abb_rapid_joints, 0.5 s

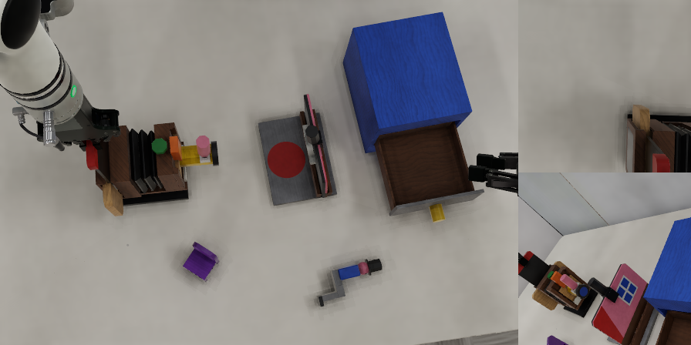R joints 10 80 -96 -44 125 83 -66, 332 -277 170, 36 80 -48, 51 -60 -62, 30. L joints -73 -88 119 44 -72 -93 -29, 428 188 192, -1 0 -100, -2 -100 0, 10. Camera 168 24 921, 26 -4 -97, -14 -99 0
T_ROB_R: MoveAbsJ [10.3,80.0,-96.1,-44.1,124.9,83.3,-66.2], vmax, fine, tool0;
T_ROB_R: g_MoveTo 29.8;
T_ROB_L: MoveAbsJ [-73.4,-88.0,118.7,44.3,-71.8,-93.4,-29.2], vmax, fine, tool0;
T_ROB_L: g_MoveTo 9.7;

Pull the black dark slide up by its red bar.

T_ROB_R: g_MoveTo 30.5;
T_ROB_L: MoveAbsJ [-73.6,-87.9,118.4,43.7,-71.6,-93.5,-29.3], vmax, fine, tool0;
T_ROB_L: g_MoveTo 24.7;
